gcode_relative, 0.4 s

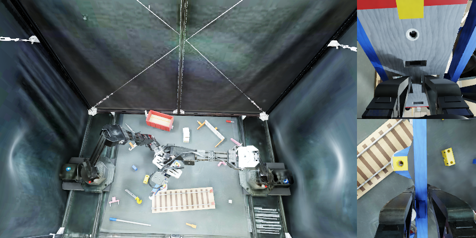R -26 71 165, -30 23 -93, 52 85 5, 15. L 5 58 108, -85 -52 0, -1 2 100, 15. Camera -229 15 1235, 45 -1 -89, 2 -100 2

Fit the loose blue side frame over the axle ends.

T1 G91 G1 X4.8 Y0.2 Z-4.9 A0.3 B-0.2 C-0.6 S0.0
T2 G91 G1 X-1.4 Y2.3 Z-1.8 A0.5 B-0.5 C-0.3 S0.0
